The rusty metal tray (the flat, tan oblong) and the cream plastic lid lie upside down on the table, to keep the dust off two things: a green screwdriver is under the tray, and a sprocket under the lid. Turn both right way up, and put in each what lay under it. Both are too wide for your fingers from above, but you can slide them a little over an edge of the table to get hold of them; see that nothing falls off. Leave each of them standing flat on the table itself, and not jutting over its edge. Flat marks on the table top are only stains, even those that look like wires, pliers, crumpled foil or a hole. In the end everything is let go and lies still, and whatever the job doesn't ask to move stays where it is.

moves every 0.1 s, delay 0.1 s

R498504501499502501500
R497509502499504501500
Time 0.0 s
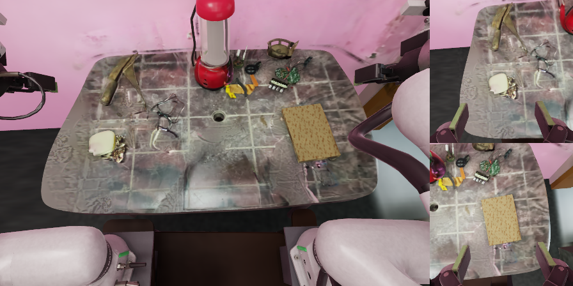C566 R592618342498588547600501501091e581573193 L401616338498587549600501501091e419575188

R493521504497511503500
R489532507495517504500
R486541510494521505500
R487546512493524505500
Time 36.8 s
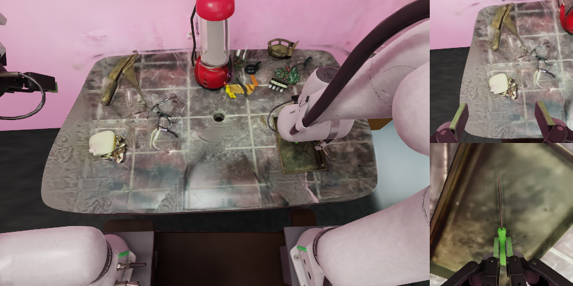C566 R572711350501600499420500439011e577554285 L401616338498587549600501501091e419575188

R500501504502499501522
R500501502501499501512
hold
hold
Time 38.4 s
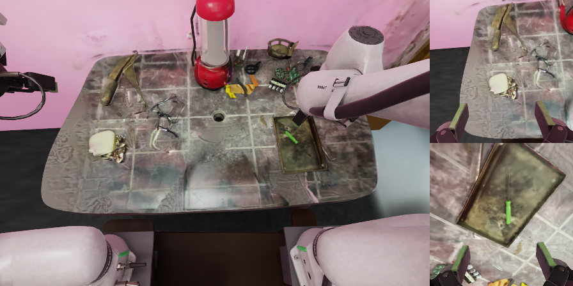C566 R575681353498600502422500438091e583547257 L401616338498587549600501501091e419575188

R507494492498501498500
R507496492498501498500
R507496493498501498500
R507496493498501498500
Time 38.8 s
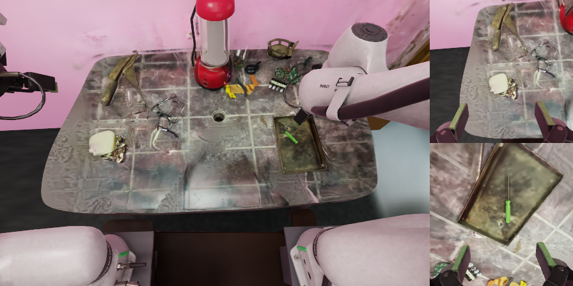C566 R576679353498600502422500438091e583547255 L401616338498587549600501501091e419575188

R506496494
R503496496
R500496498
R499498499
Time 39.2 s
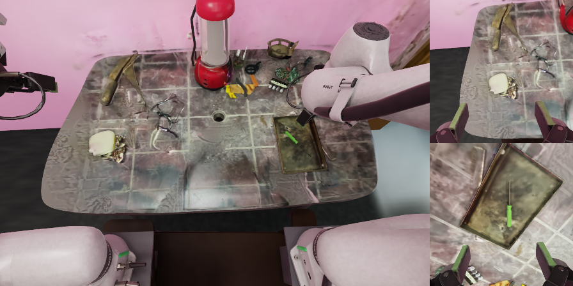C566 R578678352500600500421500438091e583547254 L401616338498587549600501501091e419575188

hold
R498501499
R498502499
R498502499
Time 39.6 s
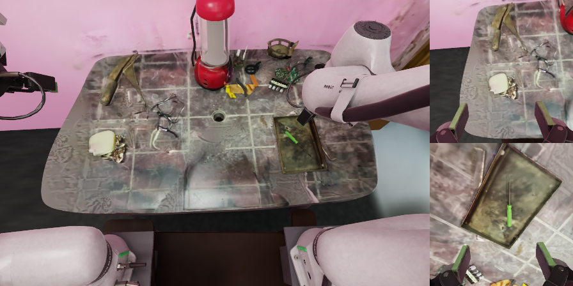C566 R578678351500600500421500439091e583547253 L401616338498587549600501501091e419575188

R498501500
hold
hold
hold
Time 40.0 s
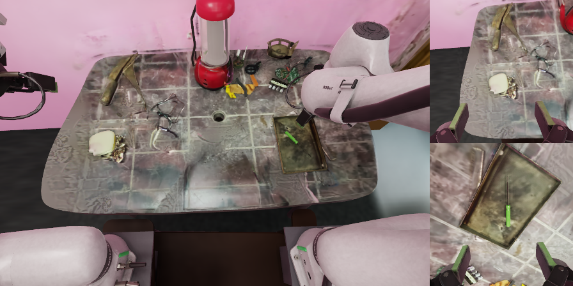C566 R577678351500600500421500439091e583547253 L401616338498587549600501501091e419575188

hold
L501505500499498499500
L501509501499495499500
L503522502497489497494
L505535503495484496494
L505546504494479495490
L504551506493476494500
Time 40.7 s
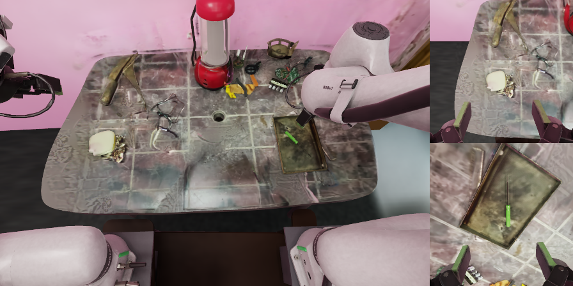C566 R577678351500600500421500439091e583547253 L402621338497589546599498510084e421573189

L504553507493474494492
L503553507493474494500
L504553507493474494491
L504553507493474493494
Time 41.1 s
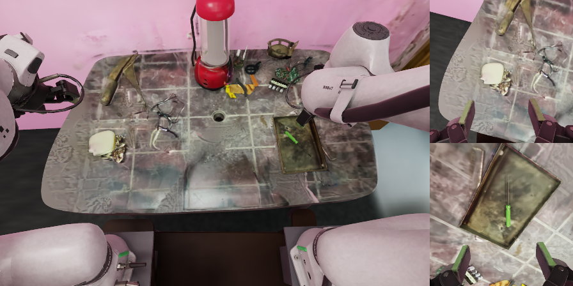C566 R577678351500600500421500439091e583547253 L404636339492592538594494534076e426568196

L504553507494474493490
L504553508494474493495
L504553507493474494492
L505553507493474494500
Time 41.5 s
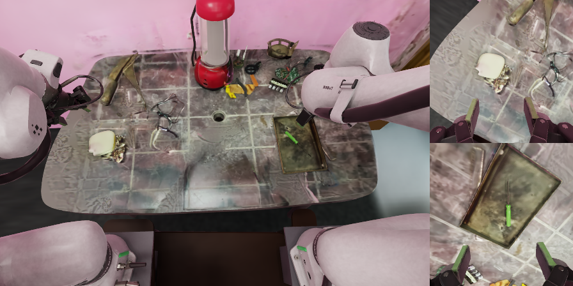C566 R577678351500600500421500439091e583547253 L406650340490595529582491557065e430561206

L505553508493474493491
L506553508493474493495
L506553508493474493491
L506553509493474493500
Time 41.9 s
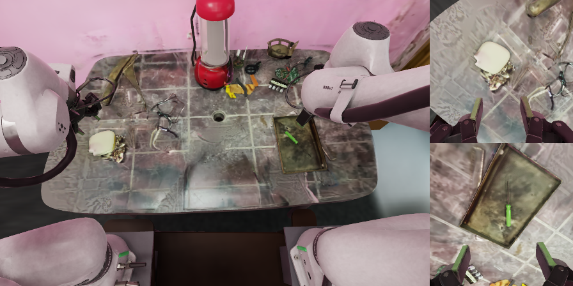C566 R577678351500600500421500439091e583547253 L408663340490597521566491574056e431554219

L507552511493474493491
L508551512493474492500
L507537512495482494500
L507535512496483494495
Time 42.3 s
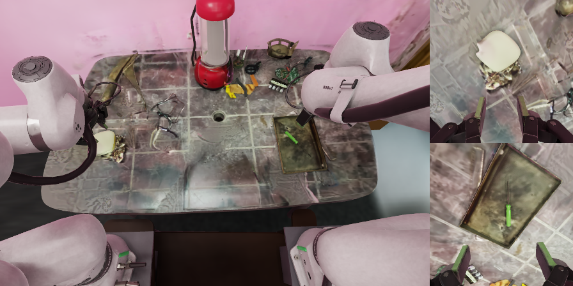C566 R577678351500600500421500439091e583547253 L409678340491599511545494589047e430549236

L506531511496484494495
L506530510497484495500
L504523509498488496500
L504520508498490497500
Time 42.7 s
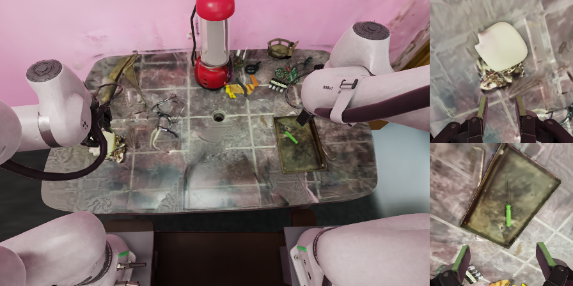C566 R577678351500600500421500439091e583547253 L411688341495600505530497595042e426547250

L503517508498492498500
L502515507499493498500
L501513507499494499500
L500513506499494499500
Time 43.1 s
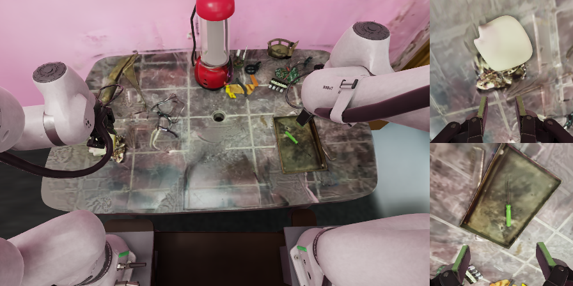C566 R577678351500600500421500439091e583547253 L412693342499600501520499598042e422547258

L500510506500495500500
L500510506500496500500
L500510506500496500500
L500508506500496500500
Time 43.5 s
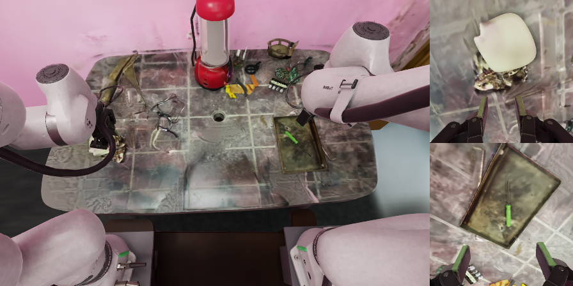C566 R577678351500600500421500439091e583547253 L413696343500600500515500599042e420548262

L500506506
L499504505
L499502505
L498501504
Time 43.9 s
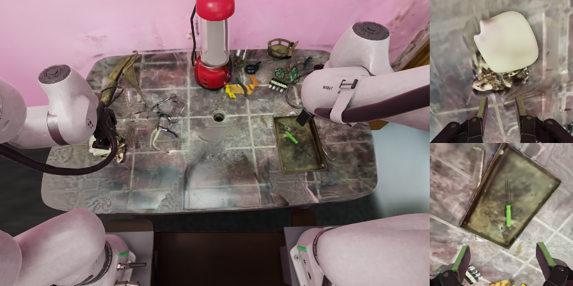C566 R577678351500600500421500439091e583547253 L413698343501600499512501599042e419548264

L498500504
L499500503
L499500502
hold
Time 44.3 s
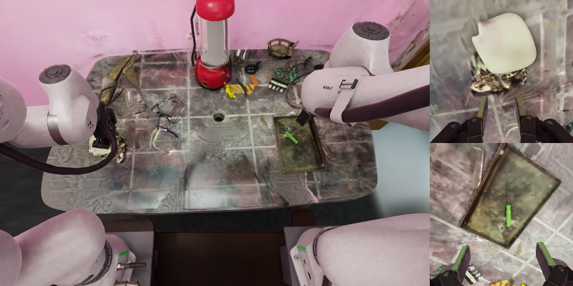C566 R577678351500600500421500439091e583547253 L413698344500600500511500599042e419548265

hold
hold
hold
L500506500
L500511500
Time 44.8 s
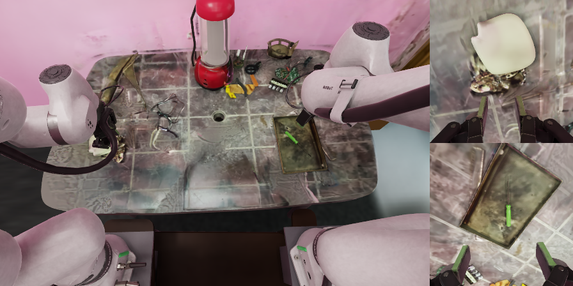C566 R577678351500600500421500439091e583547253 L412698344500600500512500599042e418548265

L500525500
L500537499
L500539498
L499537498499499497500
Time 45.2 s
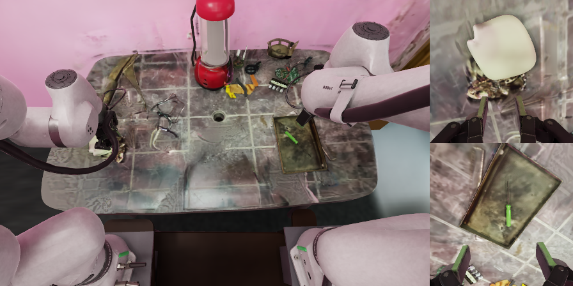C566 R577678351500600500421500439091e583547253 L412703344498600501512499599042e415550271

L492526500499499497500
L485516503
L475507505
L468502505
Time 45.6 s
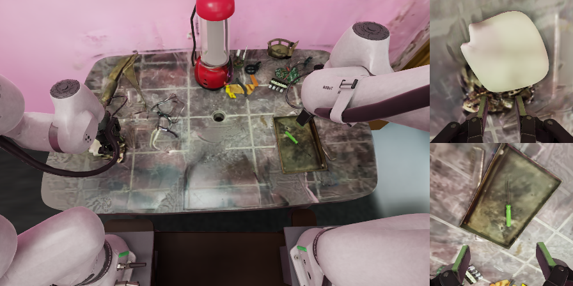C566 R577678351500600500421500439091e583547253 L411711344501600500511500599042e407553279

L460500505
L454500504
L450501503
L448502503
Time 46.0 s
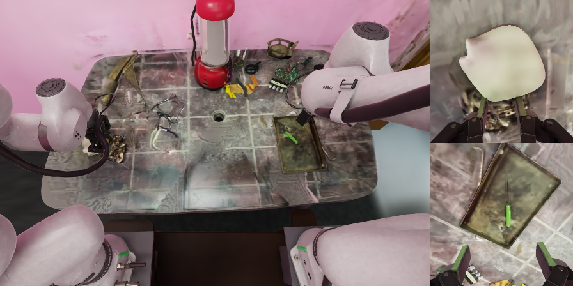C566 R577678351500600500421500439091e583547253 L401711346500600502510498600042e404554280

L448502502498502500500
L449503502497502500500
L450503502497502500500
L451503501497502500500
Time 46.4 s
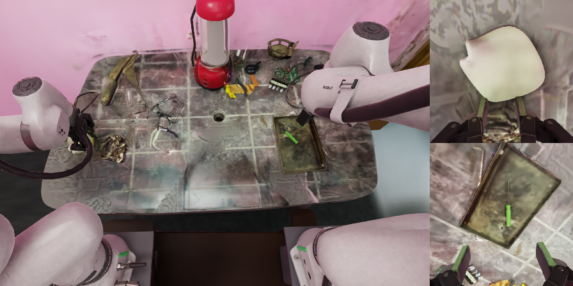C566 R577678351500600500421500439091e583547253 L386711348500600503510497599042e399555280

L457503500497503500500
L461503499496503499500
L471503497496502499500
L478504496496502499500
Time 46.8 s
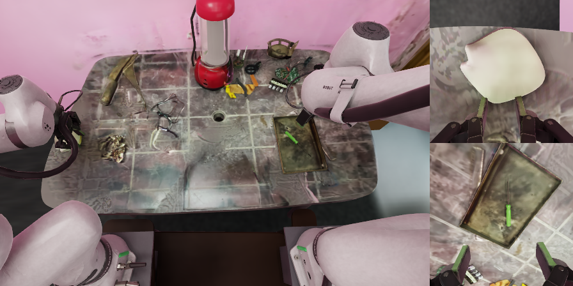C566 R577678351500600500421500439091e583547253 L373711350499600503510497599042e395556281

L486503495496502499500
L492503493496502499500
L496496492496502498500
L498488492497502498500
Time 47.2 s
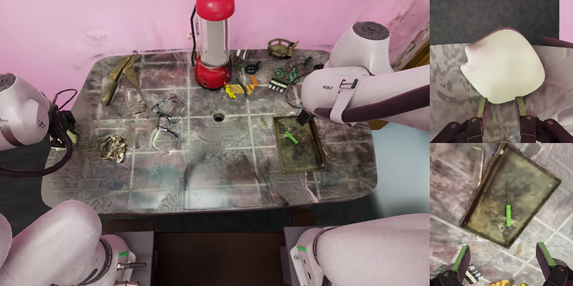C566 R577678351500600500421500439091e583547253 L370711351499600503511497599042e393557281

L494480493501506495500
L490472494505509493500
L484469493508513490500
L480469491511516489500
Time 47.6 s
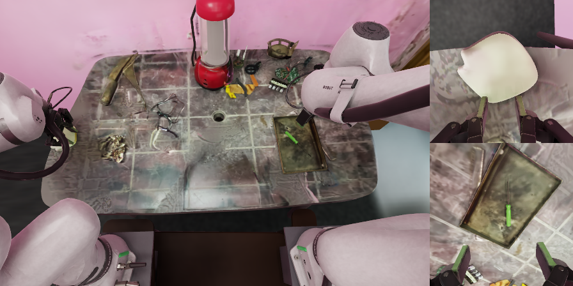C566 R577678351500600500421500439091e583547253 L369709352503600506513494599042e393556280

L480474491512518488500
L482478493514519487500
L484483496515520486500
L485486499516520485500
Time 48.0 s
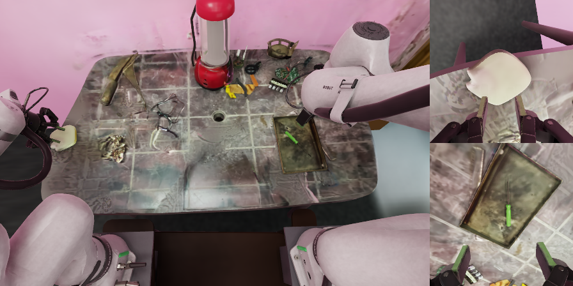C566 R577678351500600500421500439091e583547253 L360702351517597518527478594042e391554273

L486489502516520484500
L486492505517519484500
L486494508518519483505
L486495510519519483505
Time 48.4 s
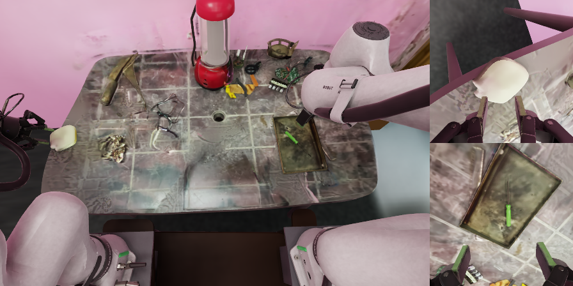C566 R577678351500600500421500439091e583547253 L353699349532591527540462583043e385556270

L486495511520519482506
L485495511520518482500
L483495511520518482505
L482495509520518482500
